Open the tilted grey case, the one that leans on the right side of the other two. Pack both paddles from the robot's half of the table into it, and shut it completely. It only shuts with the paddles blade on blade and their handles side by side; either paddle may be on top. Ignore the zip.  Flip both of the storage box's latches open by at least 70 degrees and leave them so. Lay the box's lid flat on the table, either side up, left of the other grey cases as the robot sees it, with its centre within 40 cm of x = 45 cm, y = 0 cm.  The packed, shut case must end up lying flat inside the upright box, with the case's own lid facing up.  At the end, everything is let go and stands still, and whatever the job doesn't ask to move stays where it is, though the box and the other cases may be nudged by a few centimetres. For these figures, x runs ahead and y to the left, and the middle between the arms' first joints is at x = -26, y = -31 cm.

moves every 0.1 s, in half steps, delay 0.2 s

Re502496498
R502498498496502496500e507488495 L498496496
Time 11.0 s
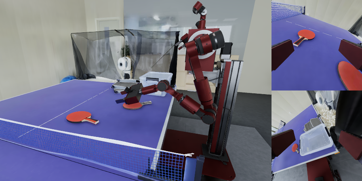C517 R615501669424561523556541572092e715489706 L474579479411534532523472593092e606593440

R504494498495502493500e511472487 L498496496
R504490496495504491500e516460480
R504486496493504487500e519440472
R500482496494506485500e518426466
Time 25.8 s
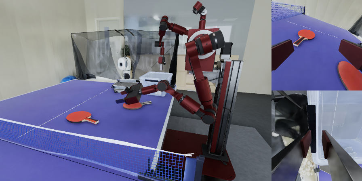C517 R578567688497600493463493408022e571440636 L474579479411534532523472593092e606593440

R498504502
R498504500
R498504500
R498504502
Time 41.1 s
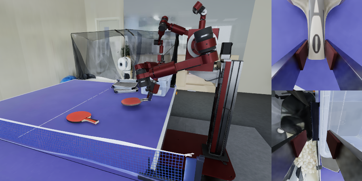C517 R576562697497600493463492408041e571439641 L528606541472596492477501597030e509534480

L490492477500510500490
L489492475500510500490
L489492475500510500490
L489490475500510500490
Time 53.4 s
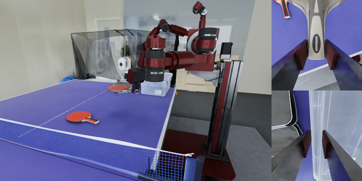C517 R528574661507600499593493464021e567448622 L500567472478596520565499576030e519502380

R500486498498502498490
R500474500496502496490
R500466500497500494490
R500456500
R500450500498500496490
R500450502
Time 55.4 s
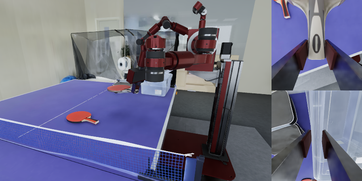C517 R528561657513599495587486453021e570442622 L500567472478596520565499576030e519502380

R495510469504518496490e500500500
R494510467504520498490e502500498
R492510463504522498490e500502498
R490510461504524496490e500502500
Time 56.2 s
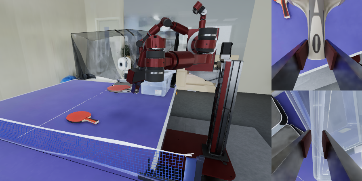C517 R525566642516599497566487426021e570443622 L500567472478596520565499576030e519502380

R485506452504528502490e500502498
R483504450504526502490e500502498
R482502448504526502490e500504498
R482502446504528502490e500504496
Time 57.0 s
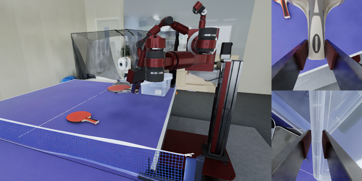C517 R518568620513599497529493404021e570444621 L500567472478596520565499576030e519502380

R480494445499526506490e500502498
R480492445501526506490e502500496
R482490448499526506490e500502496
R481490450497524506490e500502496
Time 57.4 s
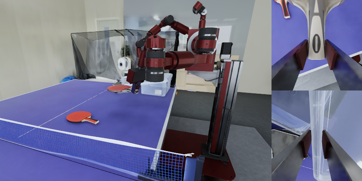C517 R514567609508600495508495400021e570445620 L500567472478596520565499576030e519502380

R481490452498522504490e500504496
R483490454498522504490e500504496
R487490456497520506490e500500496
R488488462498518504490e500500498
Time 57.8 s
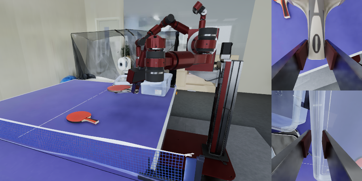C517 R510565597503600493487493401021e570445619 L500567472478596520565499576030e519502380

R488488466498516504490e500502498
R487492468498514504490e500502498
R491492475498512502490e500502498
R492492481498510502490e500500498
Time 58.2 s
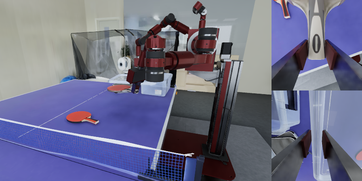C517 R508563590499600492474492404021e570446619 L500567472478596520565499576030e519502380

R496496485498506502490e500500498
R497498492e500500500
Re500500500
hold
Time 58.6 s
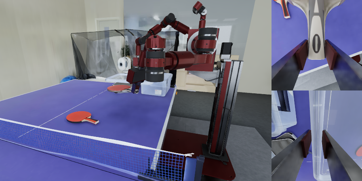C517 R507562587498600490470490405021e570446618 L500567472478596520565499576030e519502380

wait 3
R496522502500502500490e494512497
R489578507502504500490e472548497
R487642511e454592497
R495682506e448622494
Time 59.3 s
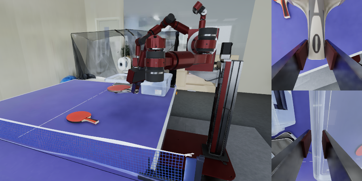C517 R505565587497599490469490406021e568450618 L500567472478596520565499576030e519502380

R509690495e455630489
R519664488498498500490e469614489
R518604486e483574492
R511542493e494532495
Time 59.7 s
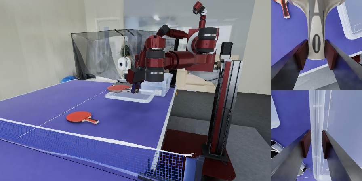C517 R505601587497600491468490406021e560471617 L500567472478596520565499576030e519502380

R502508498
hold
hold
hold
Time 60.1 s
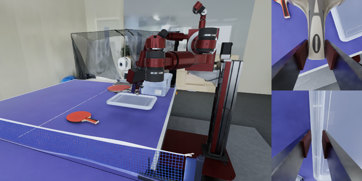C517 R507610586497599490469490406021e558479616 L500567472478596520565499576030e519502380

R500510500
R498522502500498498490
R500526500
R502526500
R500516500500500500526
R500504500500500500526
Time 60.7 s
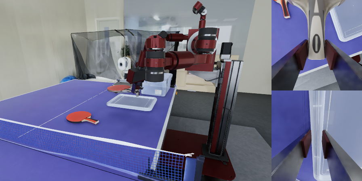C517 R506614586498599490469490405021e557483616 L500567472478596519565499576030e519502380

R500500500500500500515
hold
hold
hold
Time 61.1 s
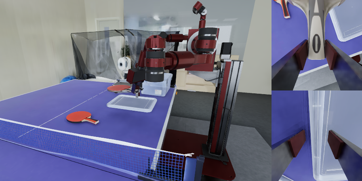C517 R507615586498599490469490405046e557483616 L500567472478596519565499576030e519502380

R500460500
R500418500
R494400501500500500507
R496400502500500500507
R496398502500500502515
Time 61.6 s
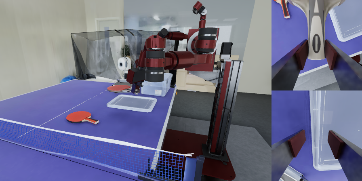C517 R506605586497599490470490405049e559475616 L500567472478596519565499576030e519502380

R494396501502500502513
R494396503502500500515
R494398503500500500512
R484404514500500500512
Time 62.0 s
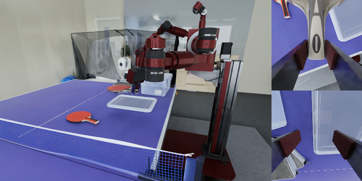C517 R505583586497600491470490405071e563460617 L500567472478596519565499576030e519502380

R477410528500500500509
R469418541500502500508
R463420548500502502506
R479456530
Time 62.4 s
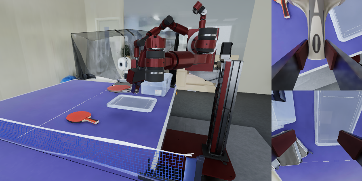C517 R502564591498600491470491405089e567451620 L500567472478596519565499576030e519502380

R495488508
hold
hold
hold
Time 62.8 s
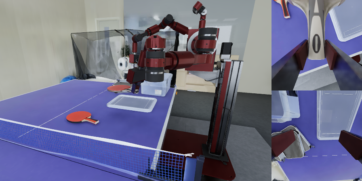C517 R498555596496600491469490405092e568448623 L500567472478596519565499576030e519502380

R500502502e498504502
R501504508496502498500e497506508
R504508517494502495500e495506513
R507514525493504493500e494508519
R509518531489508491500e491510523
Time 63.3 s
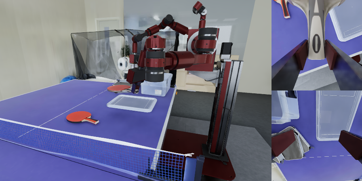C517 R498556596498599489469489406092e568449624 L500567472478596519565499576030e519502380

R510520537487510491500e491512529
R509522543485512490500e492512537
R509522549481512492500e491514541
R508524551479514492500e491516545
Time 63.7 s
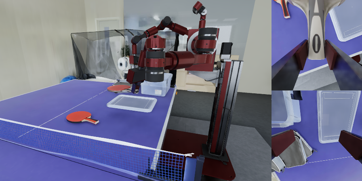C517 R500560603503598481463483409092e566451630 L500567472478596519565499576030e519502380

R504524555481516494500e491520547
R501524561478518496500e492522551
R499524564476520497500e492524553
R497524568476520499500e494526554
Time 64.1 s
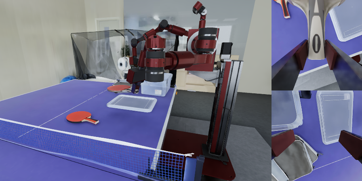C517 R502565614506594465452472417092e565454639 L500567472478596519565499576030e519502380

R492522572478522502500e496528556
R487520579479522506500e498530556
R485520585479522510500e500532556
R482520591481526512500e500534556
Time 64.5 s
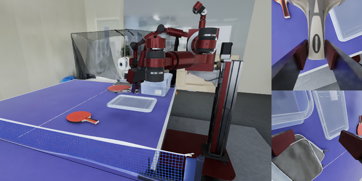C517 R500569628498586449441458431092e564460650 L500567472478596519565499576030e519502380

R479520598484526514500e502534555
R479518604488524515500e504534553
R480516608492524517500e506534553
R481516615494524519500e508532551
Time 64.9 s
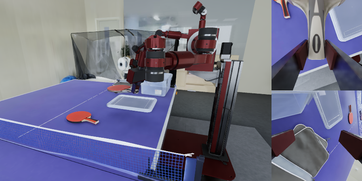C517 R496573648480578440436444448092e564466662 L500567472478596519565499576030e519502380

R483514619498524520500e509534547
R485512617500524520500e509532543
R489510616504522521500e512530542
R493508616506520519500e512530540
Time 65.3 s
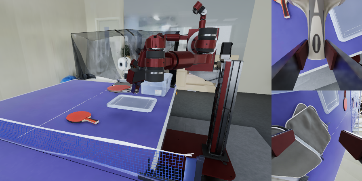C517 R492576672459571443437433461092e566473672 L500567472478596519565499576030e519502380

R496504612506518519500e512530538
R499504604508516517500e512528534
R503502597510514515500e513522530
R505500587511512513500e511520525
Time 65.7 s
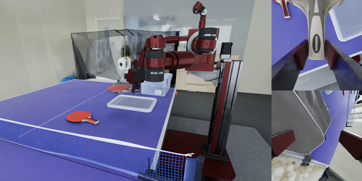C517 R490577696441566453443425466092e568479680 L500567472478596519565499576030e519502380

R504498577509510511500e510518521
R505498563509508511500e508516519
R505500549507506509500e507510513
R504500537504506504500e505510511
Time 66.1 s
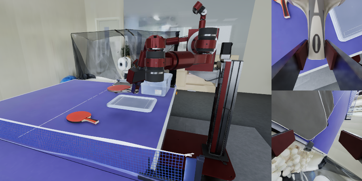C517 R490576713431563463448422465092e570483685 L500567472478596519565499576030e519502380

R504500521e504504504
R501500506e500500502
hold
hold
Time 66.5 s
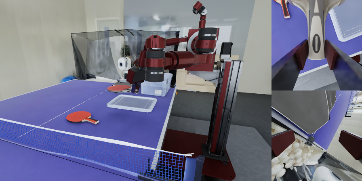C517 R491576720428561467449422465092e571485687 L500567472478596519565499576030e519502380

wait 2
L496502504e496500504
L488504515500504498490e486500515
L478506532498508498490e472498531
L470510549498510496490e458498550
L465514567499512494490e451496565
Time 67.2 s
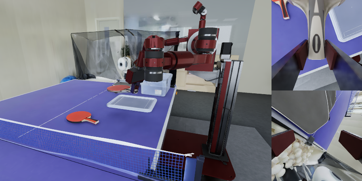C517 R491576720428561467449422465092e571485687 L498568474479596520566499575030e517501383

L459516580497516494490e445496582
L457516596497518494490e441496598
L458518612497520494490e442494610
L458520624498522496490e446494625
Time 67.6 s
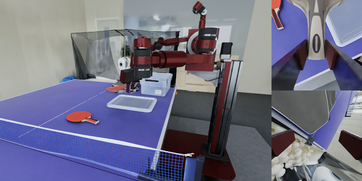C517 R491576720428561467449422465092e571485687 L490572489485597519573498568030e507501397

L463520635498522496490e455494634
L470518644498524496490e462492645
L477516652500524498490e473492652
L485514659500522500490e487494656
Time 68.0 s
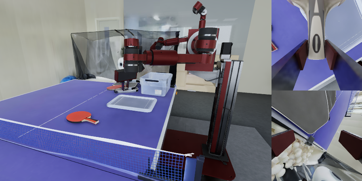C517 R491576720428561467449422465092e571485687 L480576519493598520585496553030e497500428

L495512656502524502490e501494655
L504508661504524504490e513494654
L511504658504522504490e526494650
L521500653504522504490e536496645
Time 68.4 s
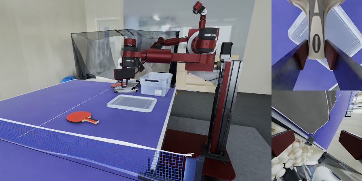C517 R491576720428561467449422465092e571485687 L478579552495597522592497538030e496499459

L528496646505520507490e544496632
L533492636507518509490e549496618
L535490623507518509490e553498604
L535488606507516507490e553498590
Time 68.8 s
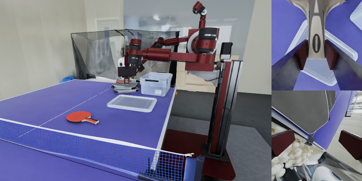C517 R491576720428561467449422465092e571485687 L482578583494596527597500524030e504498487

L534488590505512507490e548498576
L529488570503510506490e542500557
L524490553504508504490e532500542
L513494530e516500522
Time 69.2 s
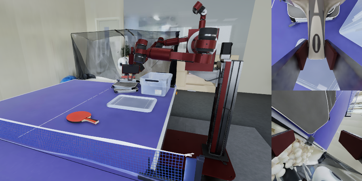C517 R491576720428561467449422465092e571485687 L488576601492595531599504515030e512497502

L507498511e505500507
hold
hold
hold
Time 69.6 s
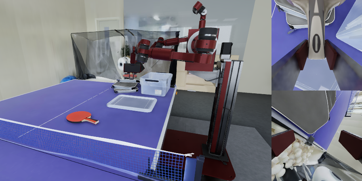C517 R491576720428561467449422465092e571485687 L490575606491594532599505513030e517499508

hold
L501526510502502500490e507520509
L505578531504502500490e533560532
L513614544504500498490e557588550
L518594534504500500490e554572542
L513540513e521530514
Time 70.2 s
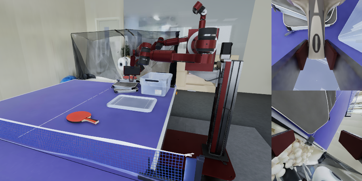C517 R491576720428561467449422465092e571485687 L490584610491593535599505512030e520504510

L508510503
L500500500
hold
hold
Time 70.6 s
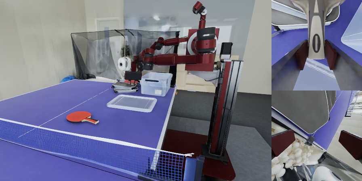C517 R491576720428561467449422465092e570486686 L492594613491593535599505512030e526512515

R496542498507504493500e489518487
R493628489517510476500e468558458
R495686475522512466500e458592439
R501654472519510474500e470580446
R502570484509504489500e487536474
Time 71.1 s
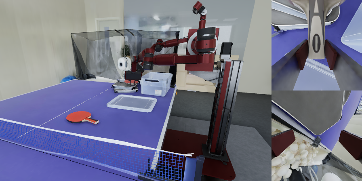C517 R490593719434571476439431462092e568491683 L492594613491593535599505512030e526512515

R501514494
hold
hold
hold
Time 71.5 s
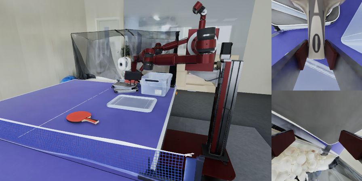C517 R490608716440578482432438460092e564500676 L492594613491593535599505512030e526512515

R495502487e497498494
R490506463e488494477
R489508457e487494472
R494504477e494500485
R499500494
hold
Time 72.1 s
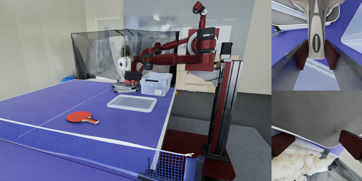C517 R489609710440578482432439460092e562499673 L492594613491593535599505512030e526512515

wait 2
R498500498
R498502496
hold
R498500496
R499500494
hold
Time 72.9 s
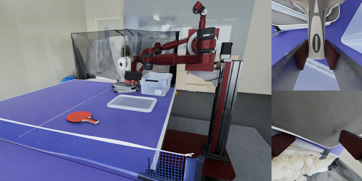C517 R489609710440578482432439460092e562499672 L492594613491593535599505512030e526512515

hold
R498500496
R498500496
R498500496
R498498496
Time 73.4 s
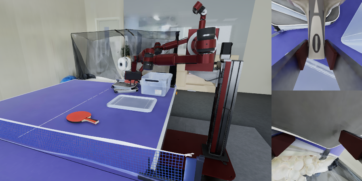C517 R489609709440578482432439459092e562499672 L492594613491593535599505512030e526512515

hold
R498500496
R498500496
hold
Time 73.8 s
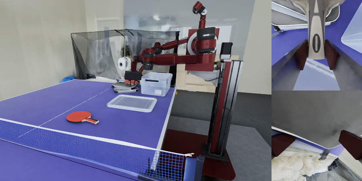C517 R489609708440578482432439459092e562499671 L492594613491593535599505512030e526512515

R498500496
R498502496
hold
R500500496
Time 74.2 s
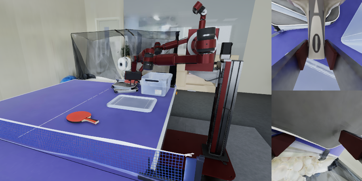C517 R488609708440578482432439459092e561498671 L492594613491593535599505512030e526512515

R498500496
R498500496
R498500496
R498500496
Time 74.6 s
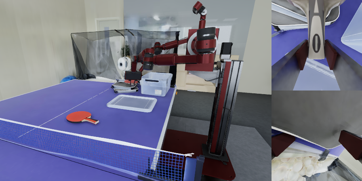C517 R488609707440578482432439459092e561498670 L492594613491593535599505512030e526512515

hold
R500500500
hold
hold
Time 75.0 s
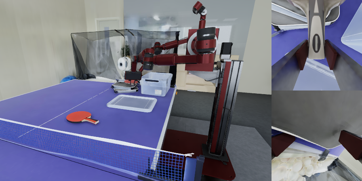C517 R488609707440578483432439459092e561498670 L492594613491593535599505512030e526512515

hold
R500496500
R500492500
R500484502
R501480506
R501476508498500502500
R501472508496500502500
R501472508494500501500
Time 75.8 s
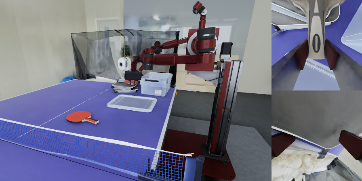C517 R489605708440578483432439459092e561495670 L492594613491593535599505513030e526512515

R501472506492500501500 L500500498
R501472506492500501500
R501472508492500501500 L498500498
R501472508492500501500 L498500498
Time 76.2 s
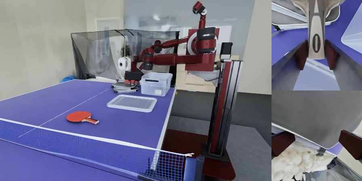C517 R489600710440577479433437462092e562493672 L492594613491593535599505513030e525512514

R501472506492502503500 L498500496
R502472504492502503500 L499500494
R500470504490500503500 L498500496
R500470504490500503500 L498500496
